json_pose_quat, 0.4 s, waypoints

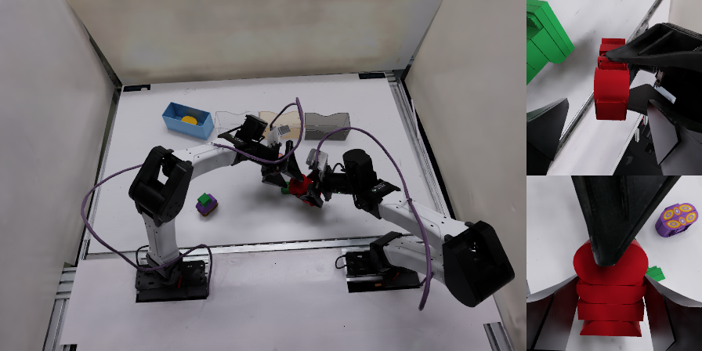R 215 -103 111, 36 82 -44, 92 -39 2, 63. L 237 -63 124, -15 -83 -53, -21 -50 84, 84. Camera -191 27 936, 48 -1 -88, -5 -100 -2
{"right": {"position": [0.215, -0.103, 0.111], "rotation": [0.284, -0.706, -0.471, -0.445], "gripper": 0.063}, "left": {"position": [0.237, -0.063, 0.124], "rotation": [0.482, 0.866, -0.131, -0.014], "gripper": 0.084}}

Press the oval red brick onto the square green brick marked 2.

{"right": {"gripper": 0.048}, "left": {"position": [0.234, -0.075, 0.114], "rotation": [0.482, 0.866, -0.130, -0.011], "gripper": 0.085}}
